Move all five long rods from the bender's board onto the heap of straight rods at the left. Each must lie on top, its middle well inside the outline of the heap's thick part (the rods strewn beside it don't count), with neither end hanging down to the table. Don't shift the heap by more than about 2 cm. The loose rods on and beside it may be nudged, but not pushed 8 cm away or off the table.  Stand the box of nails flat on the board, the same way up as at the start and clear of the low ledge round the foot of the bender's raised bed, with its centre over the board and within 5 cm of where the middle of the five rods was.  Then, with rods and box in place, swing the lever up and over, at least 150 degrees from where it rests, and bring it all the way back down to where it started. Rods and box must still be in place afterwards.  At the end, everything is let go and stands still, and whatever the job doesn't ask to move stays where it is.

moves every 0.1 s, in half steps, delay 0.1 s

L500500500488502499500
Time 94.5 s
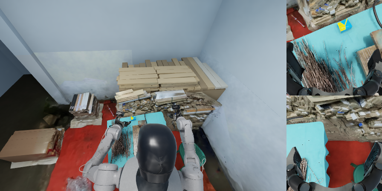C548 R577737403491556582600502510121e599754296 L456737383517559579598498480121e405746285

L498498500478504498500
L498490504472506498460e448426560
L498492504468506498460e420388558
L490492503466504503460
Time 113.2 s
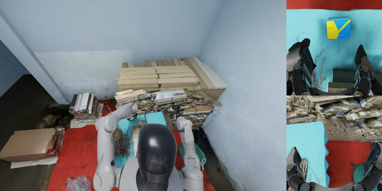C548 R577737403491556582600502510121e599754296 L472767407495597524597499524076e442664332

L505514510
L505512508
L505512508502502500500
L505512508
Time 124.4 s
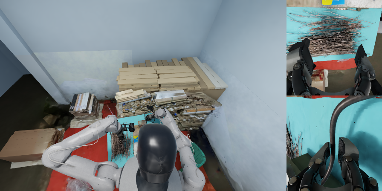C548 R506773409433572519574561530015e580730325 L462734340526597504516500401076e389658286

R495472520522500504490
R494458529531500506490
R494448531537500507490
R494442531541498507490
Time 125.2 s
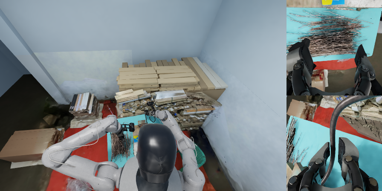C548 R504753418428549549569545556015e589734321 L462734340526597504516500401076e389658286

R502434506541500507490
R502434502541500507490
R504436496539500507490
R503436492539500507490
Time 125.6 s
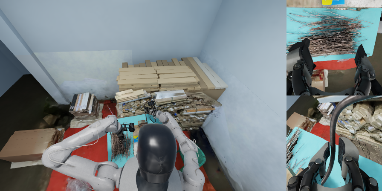C548 R504740419426529561567531567015e593737317 L462734340526597504516500401076e389658286

R505436488541498507490
R505436484541498507490
R506438477541500507490
R506438473541500507490
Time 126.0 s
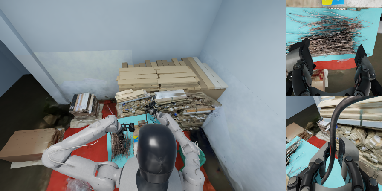C548 R504727416425507566566514574015e597739313 L462734340526597504516500401076e389658286

R508442469539500507490
R507444465539500507490e510522475
R509446461539500507490e510522473
R509448457539500507490
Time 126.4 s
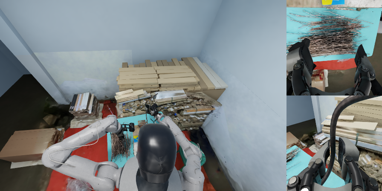C548 R505716410425484565566496575015e600742309 L462734340526597504516500401076e389658286

R511452453541500507490
R510456451541500507490
R510460447538500505490
R510464447538500505490
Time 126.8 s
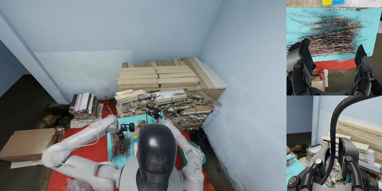C548 R507706399427461555566476571015e603745304 L462734340526597504516500401076e389658286

R510468443541500507490
R512472441539500507490
R512478439539500507490
R511480437539500507490
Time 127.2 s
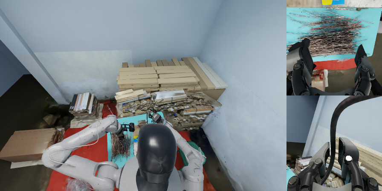C548 R509701388429445543568462563015e604747301 L462734340526597504516500401076e389658286

R511486437539500507490
R511490437539500507490
R511496437539500507490
R509500435539500507490
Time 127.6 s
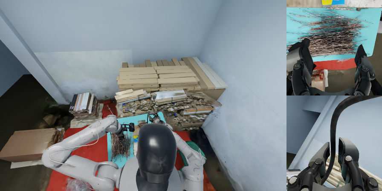C548 R512699374433430523570448548015e605748299 L462734340526597504516500401076e389658286

R509504437539500507490
R510508439536500505490
R505506464522502504490
R504508470520502503490e487512493
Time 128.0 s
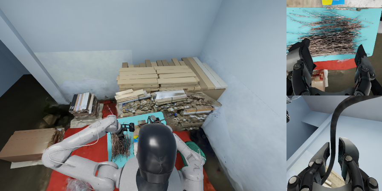C548 R514700365435424509573442537015e604750298 L462734340526597504516500401076e389658286

R503510466522500504490
R504510470520500505490
R502508476516500503490
R501508480512500501490
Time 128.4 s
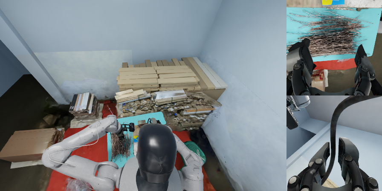C548 R515702359437422497574439529015e602751297 L462734340526597504516500401076e389658286

R501506484510502501490
R501506484510502501490
R501506486510500501490
R501506486510500501490
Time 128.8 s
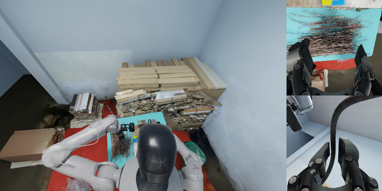C548 R515703356438422492575438525015e602752297 L462734340526597504516500401076e389658286

R501506486510500503490
R499504492506502502490
hold
hold
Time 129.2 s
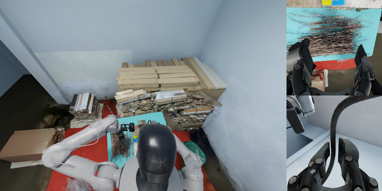C548 R516704354439422489575438522015e601752297 L462734340526597504516500401076e389658286

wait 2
R497494514490500499490
R494486529480500495490
R492482549469502494490
R490480559463502493490
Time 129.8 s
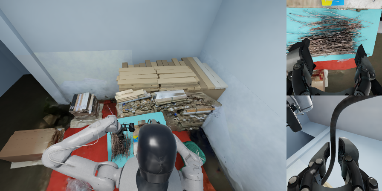C548 R514701359437422499574440531015e602751297 L462734340526597504516500401076e389658286

R489484565461502493490
R491488565461502493490
R489494565461502491490
R489498565461502491490
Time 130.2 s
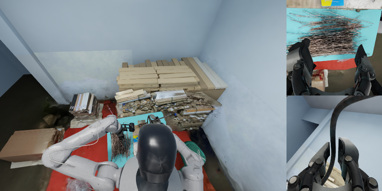C548 R512699374433430524571449549015e603750298 L462734340526597504516500401076e389658286

R491504567461500491490
R491508567461500491490
R491514565461502491490
R491518565461502491490
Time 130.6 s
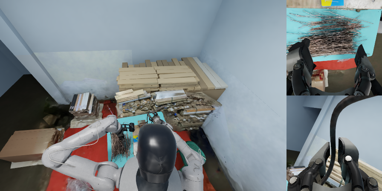C548 R510700385429441539568460561014e604748300 L462734340526597504516500401076e389658286

R491524563461502491490
R491528563461502491490
R490532561459502491490
R490536559459502491490
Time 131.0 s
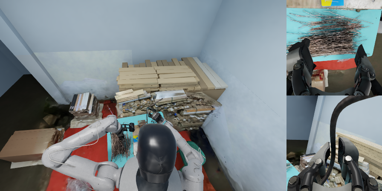C548 R508705397427459554566475571015e602747303 L462734340526597504516500401076e389658286

R492540553461502493490
R492544551461500493490
R494550549461500491490
R493554545461500491490
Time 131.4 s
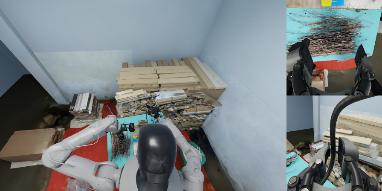C548 R506713407425480563565493575014e599745307 L462734340526597504516500401076e389658286

R493556541459500491490e475498518
R495560538459502491490e473498518
R494562531459502493490
R496564528459500493490
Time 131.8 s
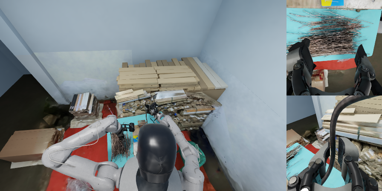C548 R505725415425503566566512574015e595743311 L462734340526597504516500401076e389658286

R498566522459500491490
R497568518459500491490
R499570512459500491490
R499572508459500491490
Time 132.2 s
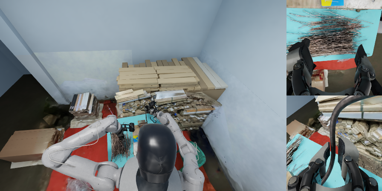C548 R504737419425525562567529569014e591741315 L462734340526597504516500401076e389658286

R500572502459500491490
R500572498459500491490
R501574492459500491490
R501572488459498491490
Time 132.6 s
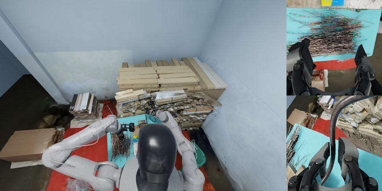C548 R504750419427545552569544558014e587738319 L462734340526597504516500401076e389658286

R503572482459498491490
R502570478459500491490
R504566472459500491490
R506566467457498491490
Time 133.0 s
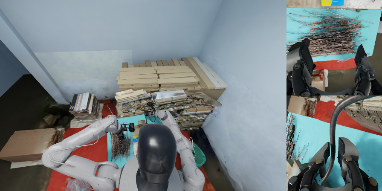C548 R505763415430562536571555543015e582735322 L462734340526597504516500401076e389658286

R504556468463498493490
R504546470469500494490e475494508
R502532478478500496490
R503524482484500497490
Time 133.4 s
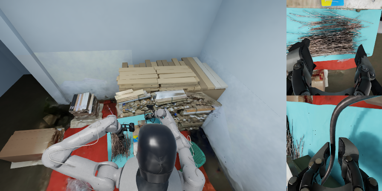C548 R506772409433571520573561531015e578732324 L462734340526597504516500401076e389658286

R501514490492500497490
R499510492494500498490
R500508494496498498520
R500506496498498500520
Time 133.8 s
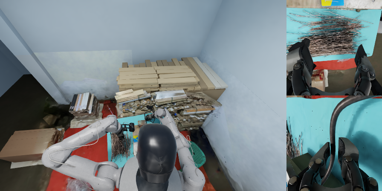C548 R506774408433572517574561528016e577732325 L462734340526597504516500401076e389658286

R502504496498500500517
R504498498
R518480495
R531464492
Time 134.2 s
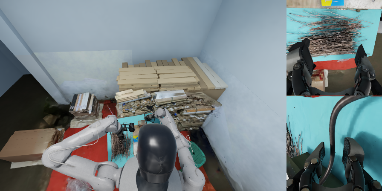C548 R507773407433573516574561528033e579731325 L462734340526597504516500401076e389658286

R538436493e548484500
R538416493e550472504
R532410498
R522414498
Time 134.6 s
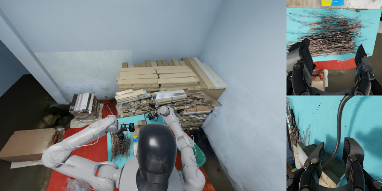C548 R513757405433573516574562527033e585728325 L462734340526597504516500401076e389658286

R510450499
R504478504
hold
hold
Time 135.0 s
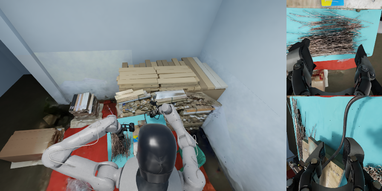C548 R514752406433573517574561528033e587725326 L462734340526597504516500401076e389658286

hold
hold
hold
hold
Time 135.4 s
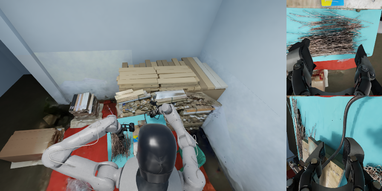C548 R514752406433573517574561528033e587725326 L462734340526597504516500401076e389658286

hold
hold
hold
hold
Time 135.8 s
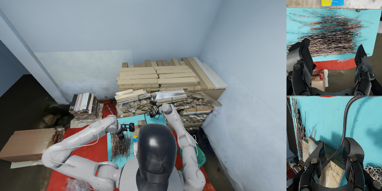C548 R514752406433573517574562528033e587725326 L462734340526597504516500401076e389658286

hold
hold
hold
hold
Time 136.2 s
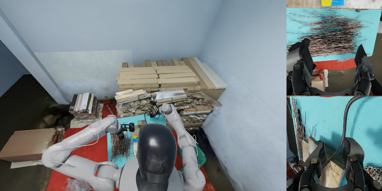C548 R514752406433573517574562528033e587725326 L462734340526597504516500401076e389658286

done
